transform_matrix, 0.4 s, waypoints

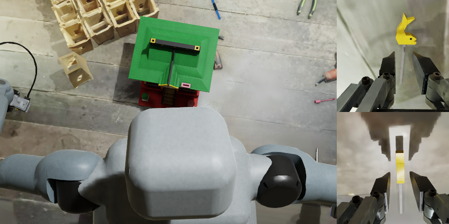R -27 -598 34, 23 -4 -97, 18 98 0, 27. L 325 652 53, 9 21 -97, -92 39 0, 21. Camera 13 18 1544, 17 -1 -99, -3 -100 0
right matrix: -0.956 0.175 0.234 -0.027 0.170 0.984 -0.043 -0.598 -0.238 -0.001 -0.971 0.034; gripper: 0.027
left matrix: -0.379 -0.921 0.089 0.325 -0.896 0.390 0.213 0.652 -0.231 0.001 -0.973 0.053; gripper: 0.021

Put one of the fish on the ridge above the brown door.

right matrix: -0.954 0.175 0.242 -0.022 0.172 0.984 -0.035 -0.599 -0.244 0.008 -0.970 0.027; gripper: 0.000
left matrix: -0.379 -0.921 0.090 0.325 -0.896 0.390 0.213 0.652 -0.231 0.000 -0.973 0.053; gripper: 0.020
